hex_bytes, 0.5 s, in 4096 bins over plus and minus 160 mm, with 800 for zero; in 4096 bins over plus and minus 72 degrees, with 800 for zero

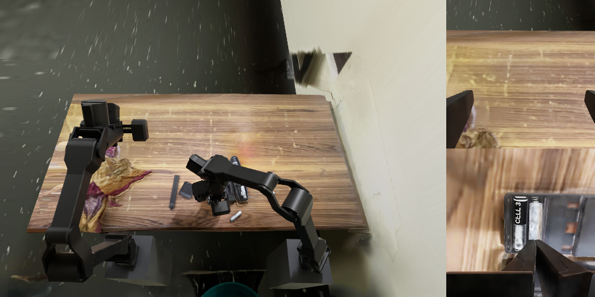R -13 942 343, 0 100 2, -19 -2 98, 0. L -308 683 483, 1 64 76, 100 -1 0, 86. Camera 972, 1 86 50, 100 -1 0

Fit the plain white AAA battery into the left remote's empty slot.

8377FE82F8077FE7FFFFF800800800800800800000
